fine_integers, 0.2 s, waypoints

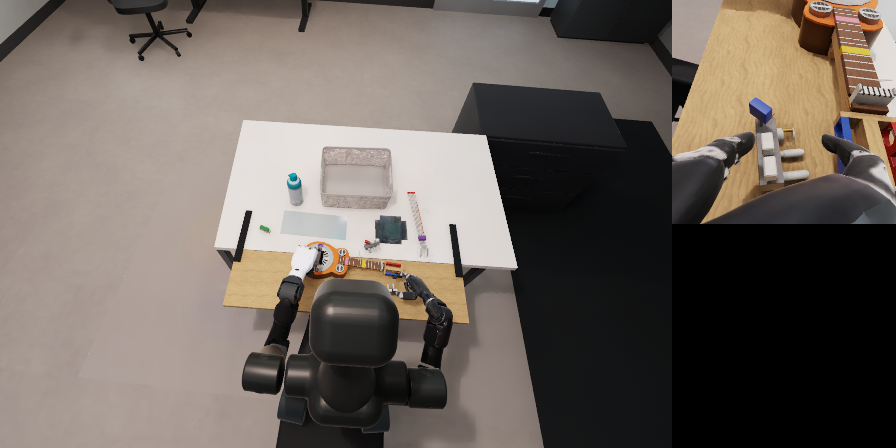R 385 -186 65, 6 85 -53, 99 -1 11, 48, tips -17 88 169, -16 156 178, -33 104 137, -39 104 115, -53 104 115. L 440 126 132, 25 -52 -82, 89 -20 40, 53, tips 42 100 150, 42 174 146, 50 116 106, 63 116 91, 86 113 82. Camera -88 29 1286, 52 3 -86, 8 -100 2
38496,-18579,6549,-15932,-16759,-9935,4802,-1691,8752,16884,-1611,15593,17799,-3339,10441,13673,-3892,10423,11529,-5346,10394,11470,43969,12552,13200,20552,14816,-1425,5290,4157,9951,14996,4223,17393,14569,4988,11632,10634,6259,11565,9112,8562,11332,8204

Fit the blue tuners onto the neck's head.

37921,-18488,5207,-15753,-16426,-10157,5405,-1689,8783,16878,-1610,15541,17801,-3339,10440,13672,-3892,10423,11528,-5346,10394,11470,44352,8777,12499,20810,14544,-2077,5858,4160,9994,14987,4221,17337,14574,4988,11632,10633,6259,11565,9111,8558,11333,8197
